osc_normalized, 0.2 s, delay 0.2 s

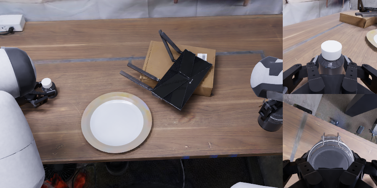R 357 -402 166, 0 -3 -100, -39 92 -2, 76. L 593 376 43, 56 -74 -37, -80 -60 0, 49. Camera -119 50 970, 58 -3 -81, -5 -100 0

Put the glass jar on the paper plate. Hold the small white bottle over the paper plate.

[0.003, 0.119, 0.022, -0.001, 0.004, 0.098, 0.14, 0.000, 0.000, 0.000, 0.000, 0.000, 0.000, 0.80]
